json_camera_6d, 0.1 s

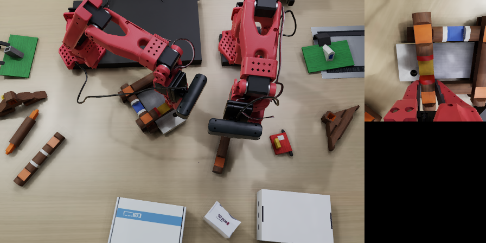R -20 -42 662, -2 36 93, -54 -79 30, 20. L 122 7 616, 1 36 93, -96 -25 11, 29. Camera 641, -1 -36 -93
{"right": {"position": [-0.020, -0.042, 0.662], "rotation": [-0.839, 0.502, -0.210, -0.544, -0.786, 0.295], "gripper": 0.020}, "left": {"position": [0.122, 0.007, 0.616], "rotation": [-0.272, 0.900, -0.341, -0.962, -0.250, 0.107], "gripper": 0.029}}

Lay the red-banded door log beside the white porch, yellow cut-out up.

{"right": {"position": [-0.019, -0.041, 0.661], "rotation": [-0.839, 0.502, -0.211, -0.544, -0.786, 0.295], "gripper": 0.007}, "left": {"position": [0.122, 0.007, 0.616], "rotation": [-0.271, 0.900, -0.341, -0.962, -0.250, 0.107], "gripper": 0.029}}
